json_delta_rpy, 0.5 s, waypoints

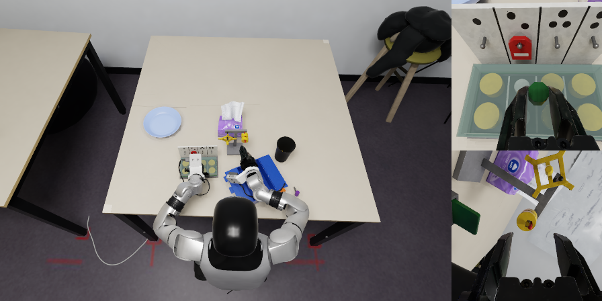R 401 -44 143, 95 19 -23, 10 50 86, 46. L 376 157 54, 81 5 -58, 6 -100 0, 20. Camera -117 40 1077, 48 0 -87, 2 -100 1

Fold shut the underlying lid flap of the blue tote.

{"right": {"position": {"x": -13.8, "y": -2.8, "z": 0.6}, "rotation": {"roll": 23.1, "pitch": 8.3, "yaw": 2.4}, "grip": 0.57}, "left": {"position": {"x": 0.0, "y": -0.2, "z": -0.1}, "grip": 0.00}}
